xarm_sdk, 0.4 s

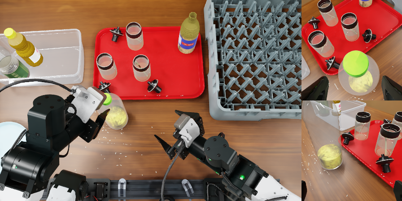R 179 -35 159, 61 72 -32, 76 -65 1, 94. L 213 157 249, 66 -39 -64, -58 -81 -10, 60. Camera 18 5 889, 31 1 -95, -1 -100 -2
right.set_servo_cartesian([179.0, -35.3, 159.5, 179.0, -71.1, 50.5])
right.set_gripper_position(846)
left.set_servo_cartesian([213.3, 156.6, 248.9, -170.7, -49.3, -42.8])
left.set_gripper_position(540)

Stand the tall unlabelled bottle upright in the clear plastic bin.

right.set_servo_cartesian([179.4, -75.8, 148.9, 179.1, -64.3, 44.9])
right.set_gripper_position(850)
left.set_servo_cartesian([209.5, 149.7, 250.9, -180.5, -55.1, -25.8])
left.set_gripper_position(545)
